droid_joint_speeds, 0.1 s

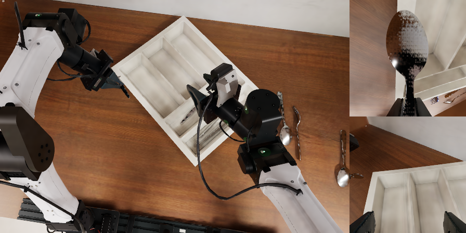R joints 21 84 47 19 -25 -3, 386 -22 231, 65 70 -29, 71 -69 -9, 53. L joints 6 119 104 -80 34 -41, 391 202 143, -4 -57 -82, 77 -54 34, 10. Camera 152 6 747, 26 4 -96, 15 -99 0

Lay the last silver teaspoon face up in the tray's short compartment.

[-0.17, 0.23, -0.04, 0.61, -0.55, -0.35, 0.42, -0.12, -0.05, -0.12, 0.20, 0.57, -0.42, 1.00]
